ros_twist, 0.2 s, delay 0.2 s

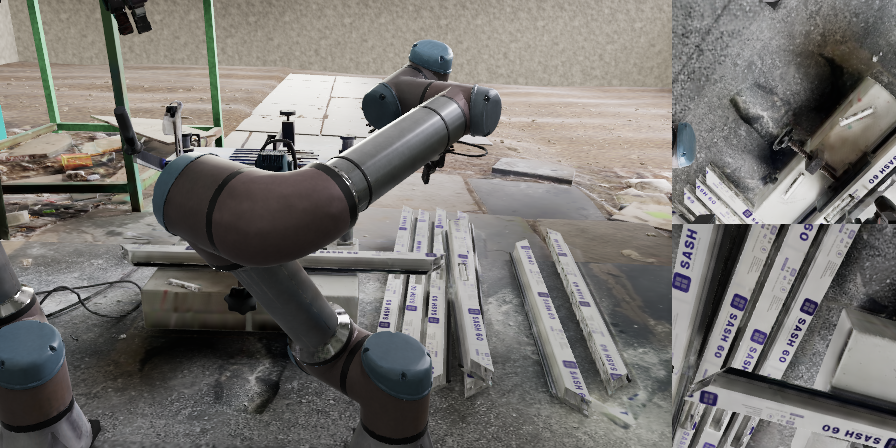R 381 -341 410, 44 7 -90, -27 96 -6, 87. L 261 158 714, 10 -25 -96, 78 63 -8, 87. Camera -765 -224 772, 93 2 -37, 3 -100 1

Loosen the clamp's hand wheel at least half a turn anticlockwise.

right_twist: {linear: {x: 0.024, y: 0.157, z: -0.073}, angular: {x: -0.27, y: 0.02, z: 1.18}}
right_gripper: {position: 0.087}
left_twist: {linear: {x: 0.000, y: 0.000, z: 0.000}, angular: {x: -0.01, y: -0.01, z: 0.00}}
left_gripper: {position: 0.088}
